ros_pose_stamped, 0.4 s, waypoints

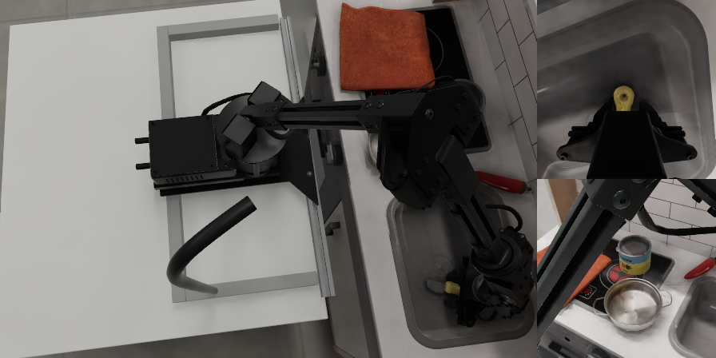R 281 -247 12, -1 0 -100, -32 -95 0, 32. Camera -6 -230 695, 3 27 -96, 99 -12 0
pose: {position: {x: 0.2806, y: -0.2469, z: 0.0124}, orientation: {x: -0.987, y: 0.161, z: 0.005, w: 0.001}}
gripper: {position: 0.0324}

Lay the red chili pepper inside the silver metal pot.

pose: {position: {x: 0.2787, y: -0.2458, z: 0.0302}, orientation: {x: -0.987, y: 0.163, z: 0.006, w: 0.002}}
gripper: {position: 0.0335}
